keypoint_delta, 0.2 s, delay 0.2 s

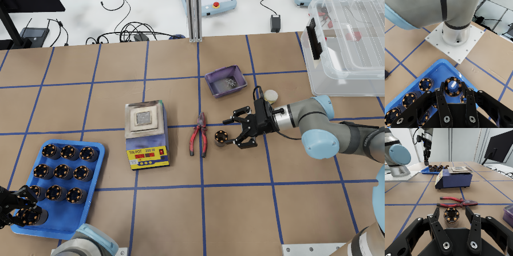R 77 710 302, -88 47 -3, -3 1 100, 72. L -524 673 28, 25 93 -28, -76 1 -65, 50. Camera 793, -5 91 41, 100 6 0

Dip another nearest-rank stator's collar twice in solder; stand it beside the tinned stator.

R500500500500500495500500504 L565476545582495554506488515
